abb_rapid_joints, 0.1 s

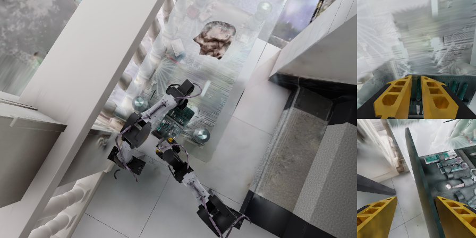R joints 70 117 61 13 3 1, 179 159 15, 29 67 -68, 92 -39 1, 67. L joints -16 127 97 -53 0 -6, 438 193 17, 13 -2 -99, -17 -99 0, 14. Camera 226 88 1043, 12 6 -99, 46 -89 0
T_ROB_R: MoveAbsJ [70.0,117.0,61.1,12.6,3.2,1.2], vmax, fine, tool0;
T_ROB_R: g_MoveTo 66.8;
T_ROB_L: MoveAbsJ [-15.5,126.7,97.1,-52.7,-0.4,-5.6], vmax, fine, tool0;
T_ROB_L: g_MoveTo 14.2;

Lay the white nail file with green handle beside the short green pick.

T_ROB_R: MoveAbsJ [70.0,118.4,59.4,11.6,2.5,2.1], vmax, fine, tool0;
T_ROB_R: g_MoveTo 65.9;
T_ROB_L: MoveAbsJ [-15.7,127.8,96.5,-53.0,-0.5,-5.8], vmax, fine, tool0;
T_ROB_L: g_MoveTo 0.0;
